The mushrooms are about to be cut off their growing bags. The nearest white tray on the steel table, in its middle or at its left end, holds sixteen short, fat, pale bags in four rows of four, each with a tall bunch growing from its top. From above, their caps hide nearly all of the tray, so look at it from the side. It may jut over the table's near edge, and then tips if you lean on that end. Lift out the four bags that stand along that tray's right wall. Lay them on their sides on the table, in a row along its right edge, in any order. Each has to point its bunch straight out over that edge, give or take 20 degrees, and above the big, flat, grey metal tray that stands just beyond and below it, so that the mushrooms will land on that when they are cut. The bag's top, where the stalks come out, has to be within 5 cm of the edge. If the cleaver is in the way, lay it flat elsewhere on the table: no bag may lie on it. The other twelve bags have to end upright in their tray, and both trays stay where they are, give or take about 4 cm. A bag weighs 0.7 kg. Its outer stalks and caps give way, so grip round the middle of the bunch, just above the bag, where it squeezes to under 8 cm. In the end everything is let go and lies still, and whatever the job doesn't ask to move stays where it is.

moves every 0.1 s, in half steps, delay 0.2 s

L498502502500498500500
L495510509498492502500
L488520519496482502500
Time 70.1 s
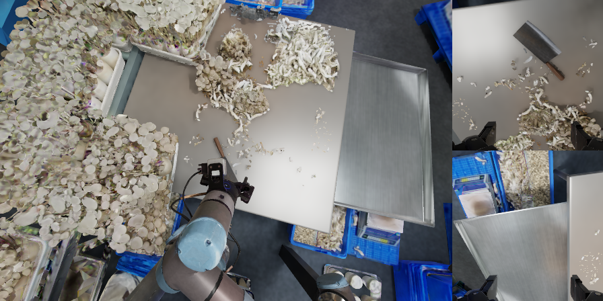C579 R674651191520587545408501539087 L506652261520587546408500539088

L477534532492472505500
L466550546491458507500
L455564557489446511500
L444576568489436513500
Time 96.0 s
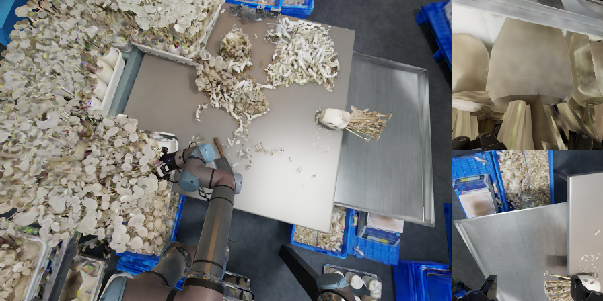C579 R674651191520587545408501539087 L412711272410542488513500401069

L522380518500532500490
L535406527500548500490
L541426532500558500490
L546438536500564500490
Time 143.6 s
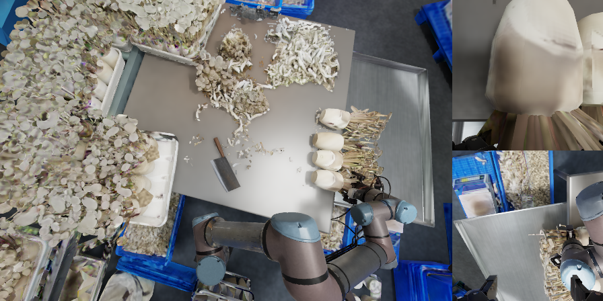C579 R674651191520587545408501539087 L649747254487592536519466592088

L489330487
L483324496
L484364500
L488406501
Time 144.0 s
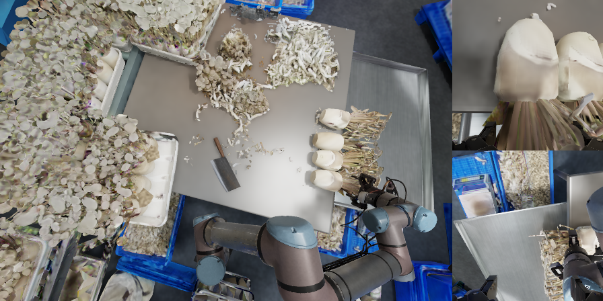C579 R674651191520587545408501539087 L650731251487592536519466592088

L492444501
L494470501
L496484500
L496490502
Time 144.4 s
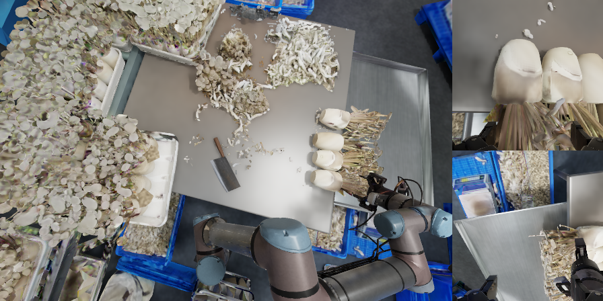C579 R674651191520587545408501539087 L649718251487592536519466592088

L498494502
hold
hold
hold
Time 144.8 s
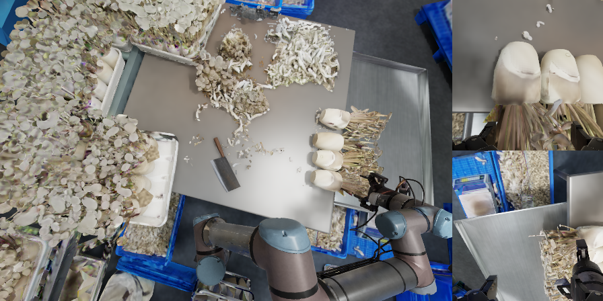C579 R674651191520587545408501539087 L648716251487592536519466592088

hold
hold
hold
hold
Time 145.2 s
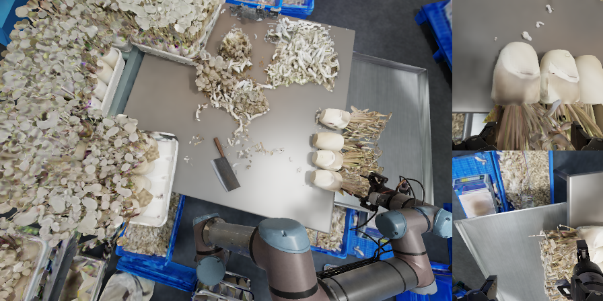C579 R674651191520587545408501539087 L648716251487592536519466592088

hold
hold
hold
hold
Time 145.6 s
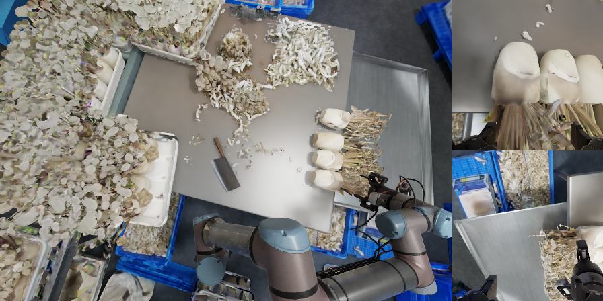C579 R674651191520587545408501539087 L648716251487592536519466592088

hold
hold
hold
hold
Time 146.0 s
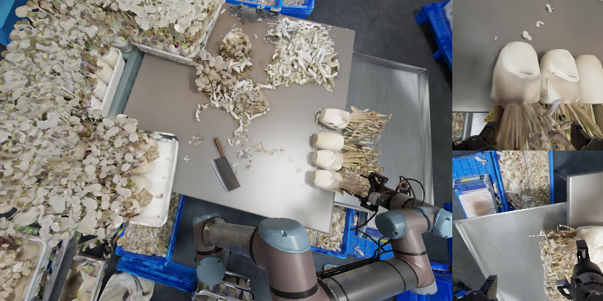C579 R674651191520587545408501539087 L648716251487592536519466592088

done
